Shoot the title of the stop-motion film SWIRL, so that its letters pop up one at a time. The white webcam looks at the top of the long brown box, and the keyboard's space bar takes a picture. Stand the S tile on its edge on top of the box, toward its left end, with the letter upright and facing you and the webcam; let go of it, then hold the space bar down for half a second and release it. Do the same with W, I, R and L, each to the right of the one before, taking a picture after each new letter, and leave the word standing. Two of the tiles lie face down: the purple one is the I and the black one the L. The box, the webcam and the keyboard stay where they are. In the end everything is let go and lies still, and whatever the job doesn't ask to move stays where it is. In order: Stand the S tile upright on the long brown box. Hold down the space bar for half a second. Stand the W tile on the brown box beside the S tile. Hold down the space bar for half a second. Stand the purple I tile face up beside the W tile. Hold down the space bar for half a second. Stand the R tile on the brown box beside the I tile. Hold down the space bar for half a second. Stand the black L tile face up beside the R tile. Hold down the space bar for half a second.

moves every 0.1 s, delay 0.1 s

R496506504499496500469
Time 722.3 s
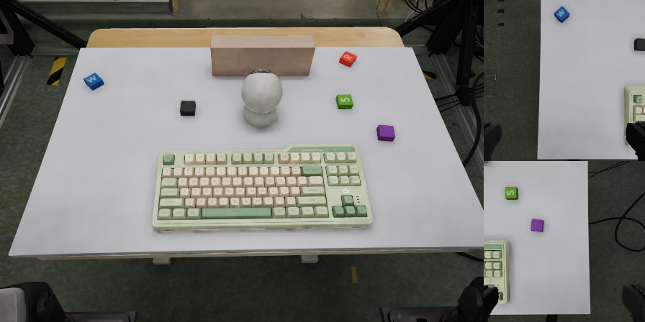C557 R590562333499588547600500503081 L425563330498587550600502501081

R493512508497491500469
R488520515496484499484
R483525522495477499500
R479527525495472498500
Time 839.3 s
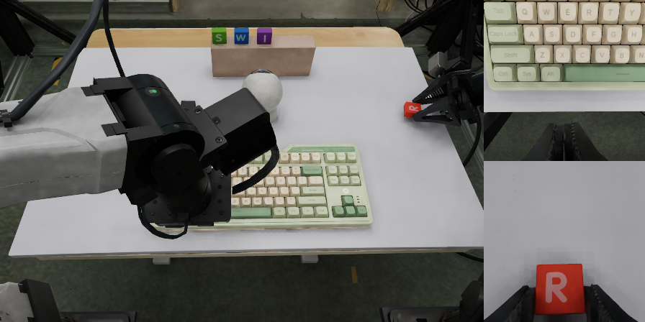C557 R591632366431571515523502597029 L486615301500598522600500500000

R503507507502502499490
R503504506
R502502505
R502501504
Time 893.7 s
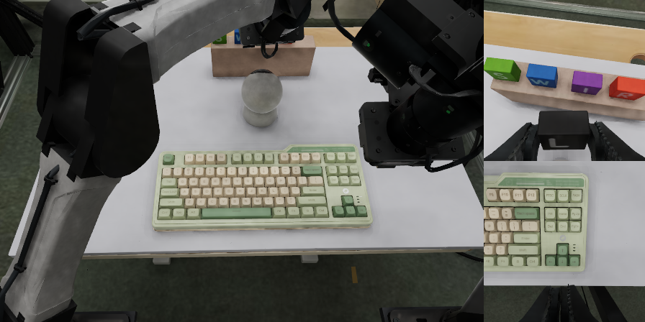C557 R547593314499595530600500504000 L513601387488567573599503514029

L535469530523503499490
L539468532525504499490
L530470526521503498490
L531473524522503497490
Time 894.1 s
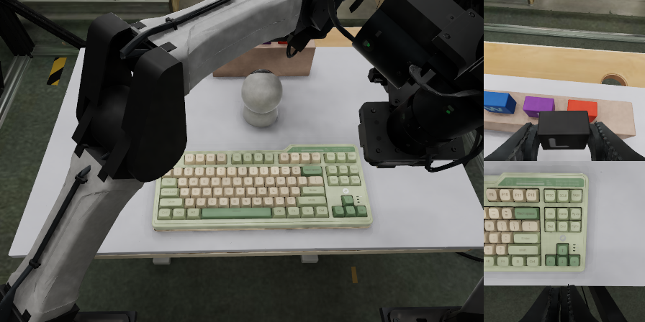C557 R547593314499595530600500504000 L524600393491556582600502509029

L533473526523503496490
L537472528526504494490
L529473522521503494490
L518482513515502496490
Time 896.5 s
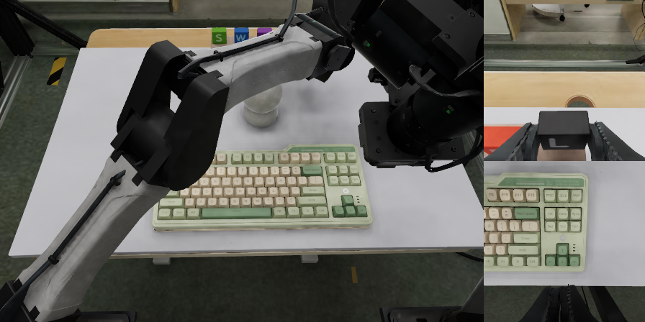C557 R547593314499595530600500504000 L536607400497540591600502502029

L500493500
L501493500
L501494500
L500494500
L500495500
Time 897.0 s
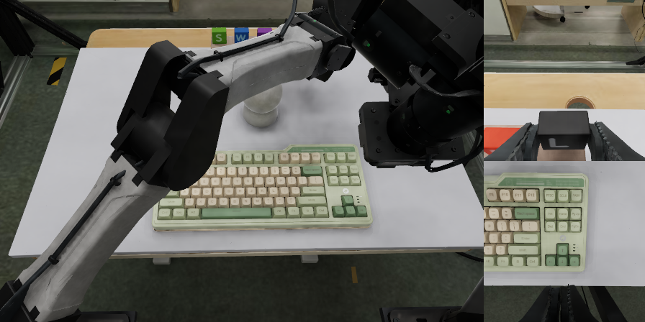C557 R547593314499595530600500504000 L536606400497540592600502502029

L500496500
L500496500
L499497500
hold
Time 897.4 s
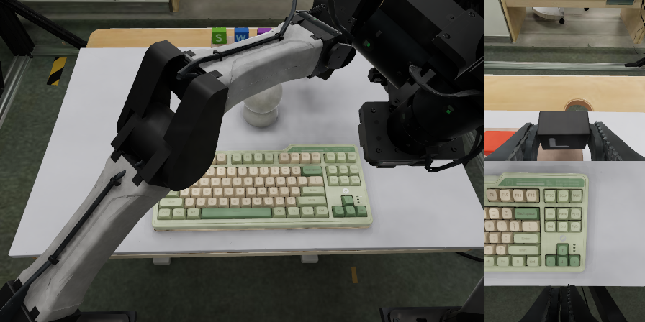C557 R547593315499595530600500504000 L536605400497539592600501502029

hold
hold
hold
hold
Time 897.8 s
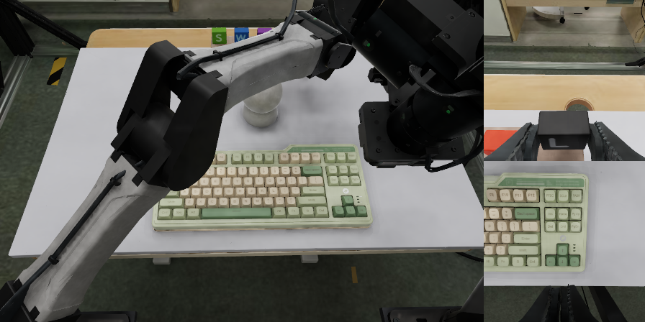C557 R547593315499595530600500504000 L536606400497540592600502502029

hold
L500507500
L500513500499500500490
L500514500
L501516501
L502517501500500499490
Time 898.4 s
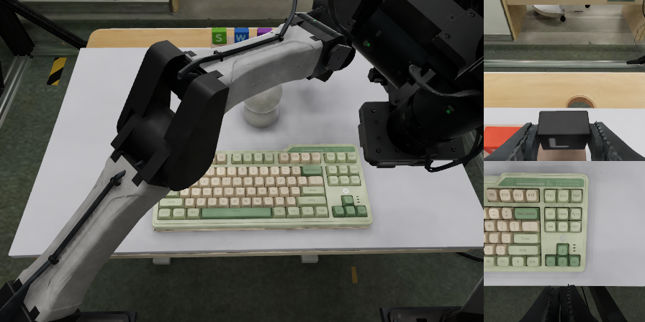C557 R547593315499595530600500504000 L536607400497540591600503502029

L502519502501500498490
L502520502
L501520501
L501518501500500499490
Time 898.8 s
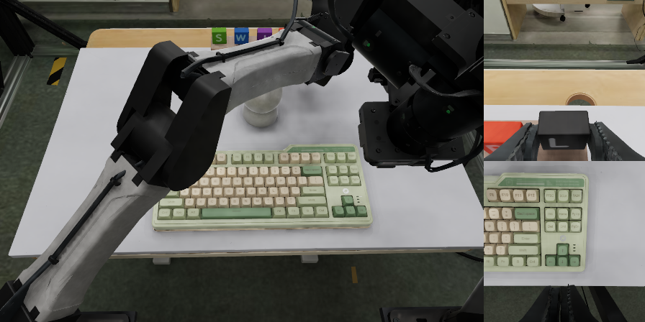C557 R547593315499595530600500504000 L536609400497540592600502502029

L501520501
L501517501499500500490
L501516501
L501517501
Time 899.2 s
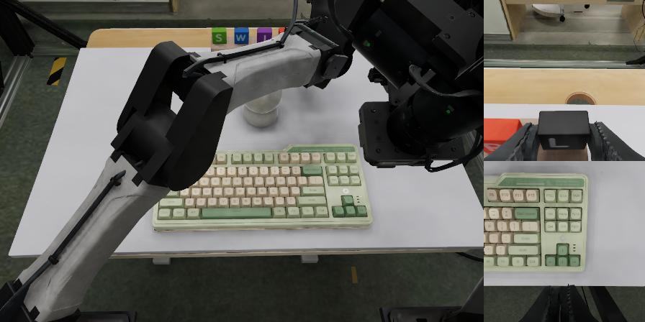C557 R547593315499595530600500504000 L536610400497540592600502502029

L501517501
L501517500
L501516500
L500516500
L500515500
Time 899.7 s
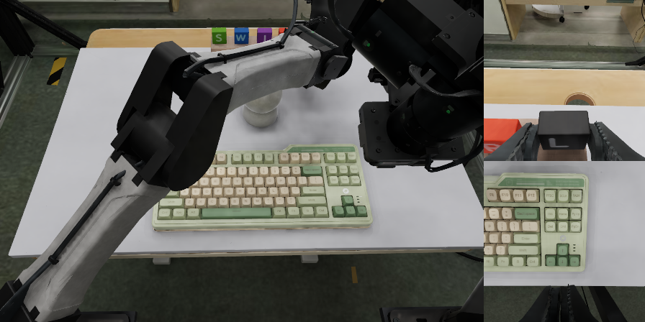C557 R547593315499595530600500504000 L536611400497539592600501502029

L500513500
L500509500
L500503500
L500502500
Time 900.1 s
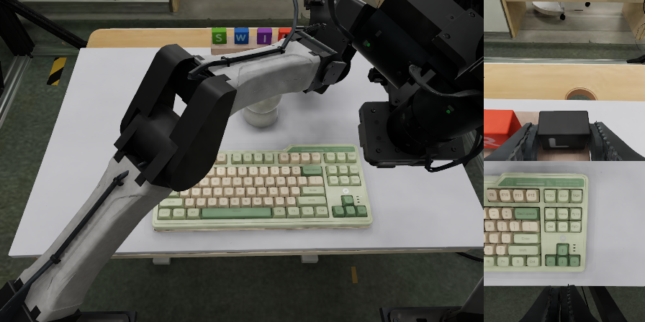C557 R547593315499595530600500504000 L536614400497540592600502503029

L500502500
hold
L500502500
hold
hold
L501502499
L501502499
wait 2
L500501500499501500514
L500501500499501500509
L500501500500500500506
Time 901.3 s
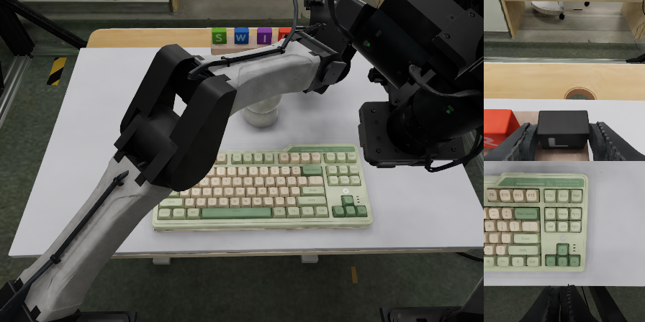C557 R547593315499595530600500504000 L537614400498541591600501501040

hold
L498497500
L497496500
L498496500
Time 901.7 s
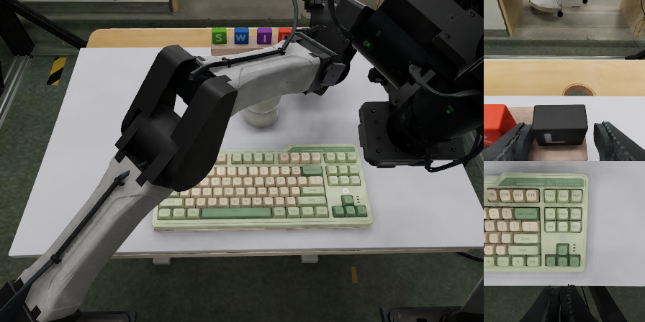C557 R547593315499595530600500504000 L537615399498541591600502501039

L498484500
L498473501503499499500
L498464500505499498500
L498454500506499497500
L498447500507500495500
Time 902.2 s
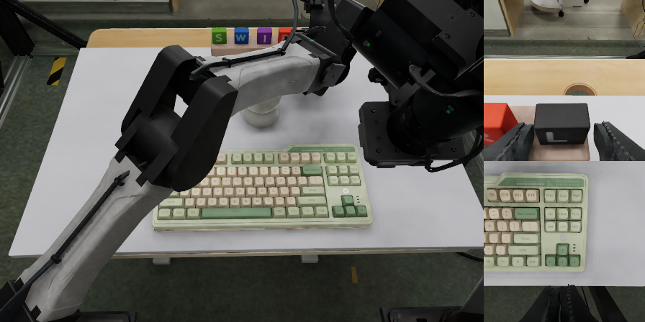C557 R547593315499595530600500504000 L536615399498541591600502502039

L497439500507500494500
L498435489507500494500
L499437479506500495500
L490445474501500499500
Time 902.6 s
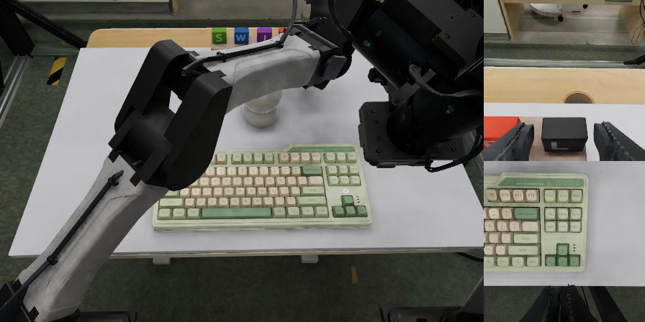C557 R547593315499595530600500504000 L535608398498540592600500502039

L484451472497500503500
L471459474492500503500
L461465476489499501500
L461470477488500499500
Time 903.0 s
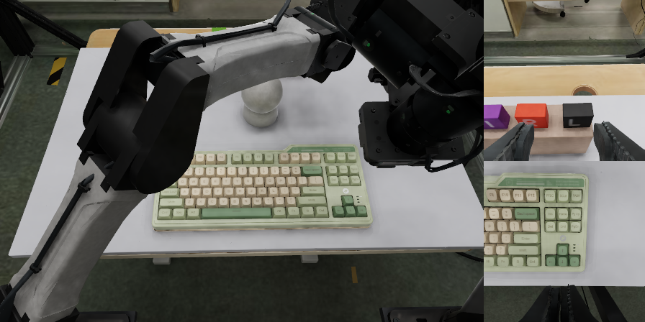C557 R547593315499595530600500504000 L530600389497546589600505500039

R490505498 L458472480489499497500
R481511497499500500500 L456475480488500496500
R475516496 L458477479489500496500
R467520497498502501500 L460476478490501496500
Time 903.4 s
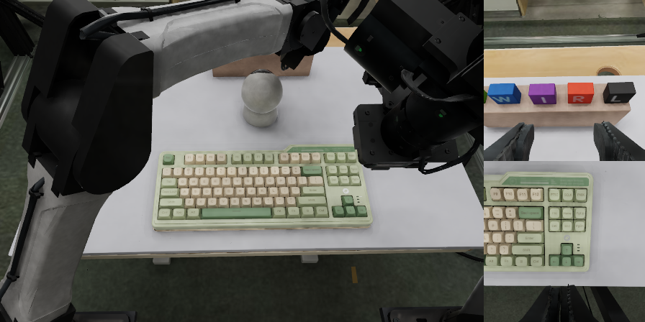C557 R543595314499596529600500505000 L517597384496558582600506501039

R462520498499504502500 L462475478492501496500
R457520499499505504500 L462476477492501496500
R468513500500505504500 L473477483495501496500
R467510499500505504500 L472478483496501496500
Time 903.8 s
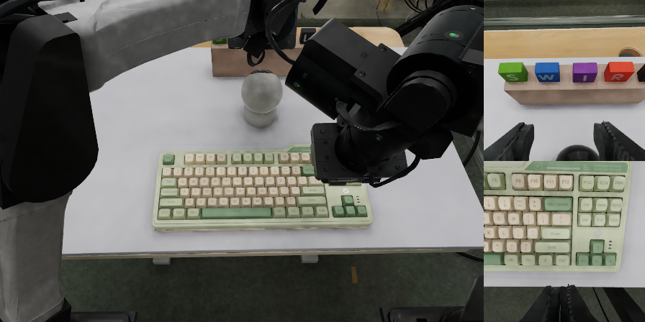C557 R532603312499596526600500504000 L505594378496565576600505501039

R463509498499505504500 L470479481496501496500
R455513496498504504500 L463480477496501497500
R464508498499503504500 L472477483498501497500
R464508497498502504500 L473475483500501497500
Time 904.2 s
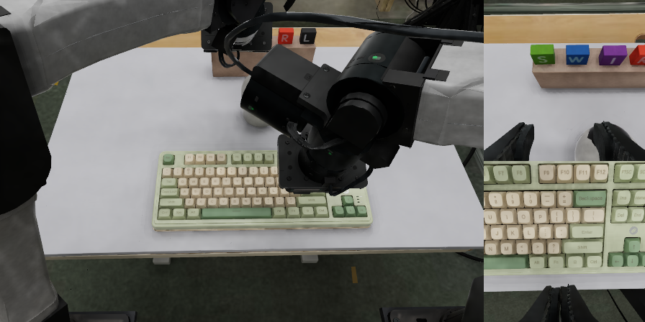C557 R522608311500597525600500501000 L496593373495570572600504503039

R461508496498501504500 L472477482500502497500
R452512494497500504500 L464480477499502498500
R464510494497500503500 L473478484
R471512495497500504500 L473476484501502498500
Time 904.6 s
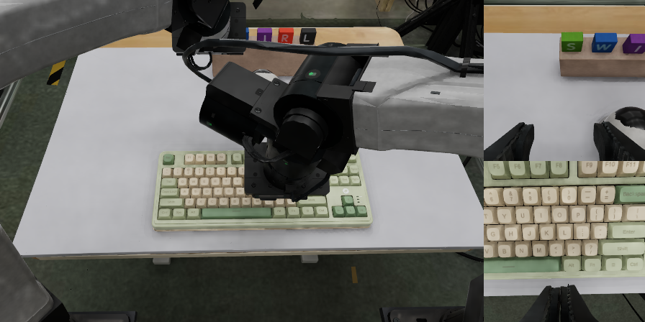C557 R512612311499597523600501502000 L486591368496572570600503503039

R476512497498500504500 L475479483501503498500
R474514497498499503500 L471483480
R476514496498498502500 L473481483
R483511496 L479480486502502499500
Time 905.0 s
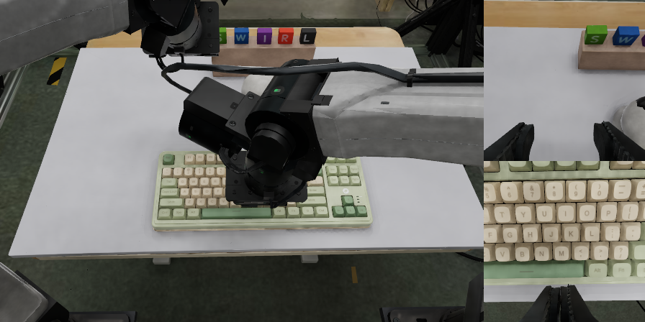C557 R507617310498598522600502502000 L478589363496573569600502503038

R490508496499499501500 L484482488502503499500
R495507495 L486486489502503499500
R498509494498499498500 L488487490
R501511493497499497500 L489485491502502499500
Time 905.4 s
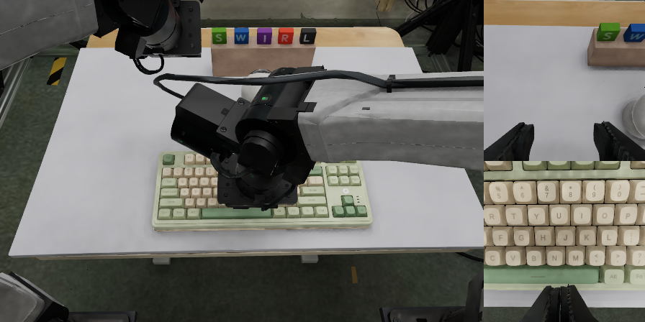C557 R506618311496597523600504502000 L473588360497573568600502503038

R502512492497499497500 L491484493502502499500
R503513492497499496500 L490484492502502499500
R503513492497499496500 L489486491
R502511493497499497500 L491486492
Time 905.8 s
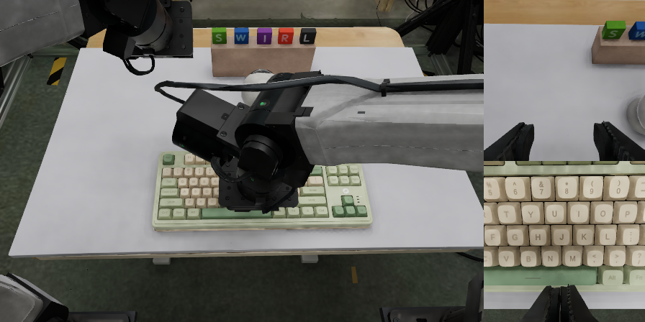C557 R506620310497598522600502502000 L471587359497573568600502502038

R502509493497499497500 L494486494502502499500
R501507493498499498500 L497487495502502499500
R500506494498499498500 L497487496502502499500
R500506494498499498500 L497487496503501499500
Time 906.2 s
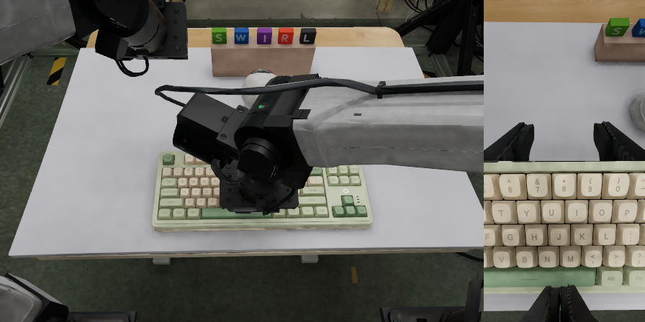C557 R507620310498598521600501502000 L470587359497573568600502502038

R500506494498499498500 L497487497503501499500
R500505494498499498500 L498488497503501499500
R501504495 L499493498
R501502497 L500498499
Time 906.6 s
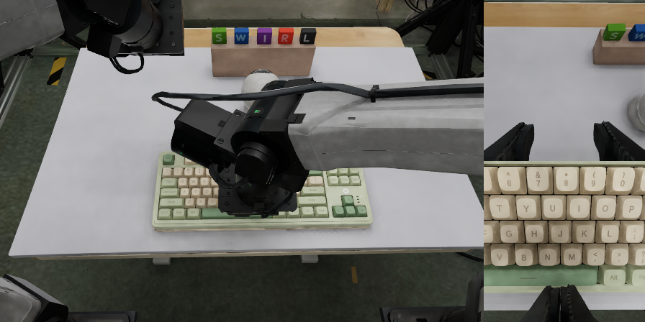C557 R506622309499598520600500504000 L470583358498571570600501501038

hold
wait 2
R500507499
R500514499
R500519499
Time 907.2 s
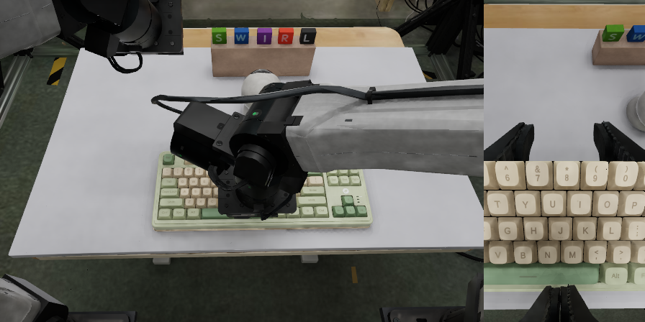C557 R507623308500598519600499503000 L470583358498571570600501501038

R498520501
R495514502
R494509503501500503500
R494507503
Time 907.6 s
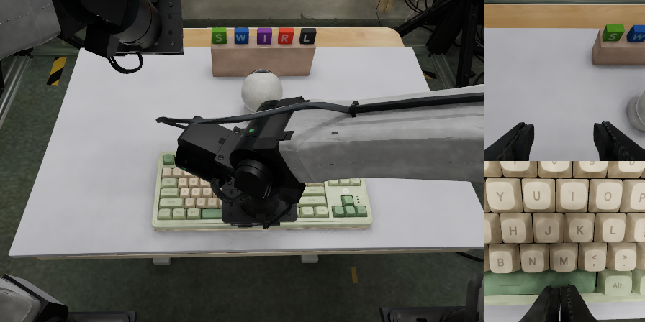C557 R508628308502598519600497503000 L470583358498571570600501501038

R495507502
R494507502
R494507503
R497494501
R499480500
R508469495
R516458491501500503500
R529449487502500503540
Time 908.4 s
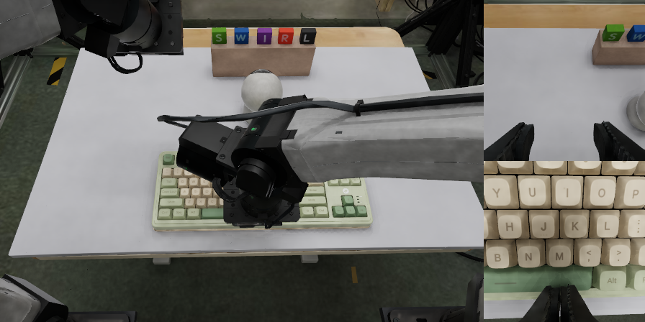C557 R510624307501598518600498503000 L470583358498571570600501501038

R541448484501500502540
R553453482500500500525
R560458482
R556466487
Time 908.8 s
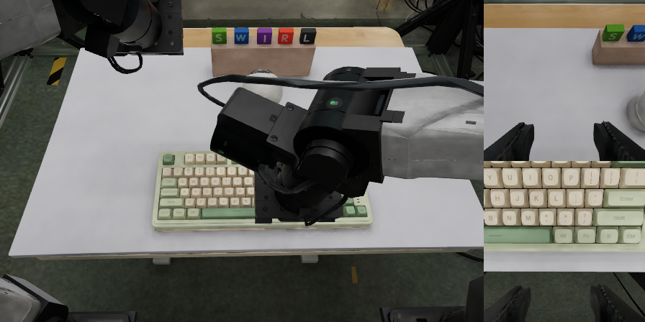C557 R522608302497598520600503503039 L470583358498571570600501501038

R548474492
R539482494499498497500
R531486495499498497500
R523489496
